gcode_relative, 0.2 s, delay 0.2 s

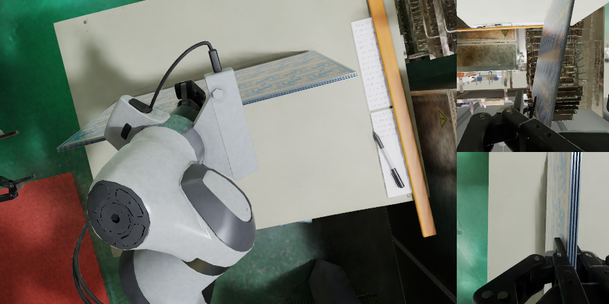R 544 352 1155, 32 -5 -95, -81 -53 -24, 10. L 333 674 1051, 59 -77 -23, 80 60 4, 88. Camera 580 282 1867, -13 2 -99, 33 -94 -6

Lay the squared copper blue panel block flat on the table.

T1 G91 G1 X-0.9 Y0.8 Z0.4 A0.0 B0.0 C0.0 S0.0
